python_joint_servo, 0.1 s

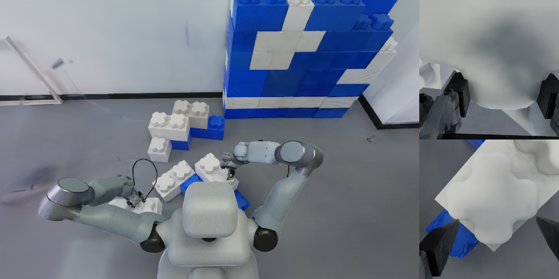R joints -104 -67 51 113 85 -20 -29, 393 -126 406, 1 19 -98, 100 -7 0, 81. L joints 77 42 4 -125 4 -13 27, 226 421 340, -1 -1 -100, -73 68 0, 52. Camera -127 12 1595, 55 -2 -84, -1 -100 1
right.servo_j([-1.817, -1.176, 0.893, 1.965, 1.480, -0.341, -0.504])
right.gripper.move(0.081)
left.servo_j([1.345, 0.724, 0.071, -2.182, 0.066, -0.234, 0.475])
left.gripper.move(0.052)

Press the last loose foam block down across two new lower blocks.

right.servo_j([-1.728, -1.070, 0.743, 1.961, 1.345, -0.268, -0.599])
left.servo_j([1.256, 0.825, -0.008, -2.221, -0.025, -0.325, 0.540])
left.gripper.move(0.011)
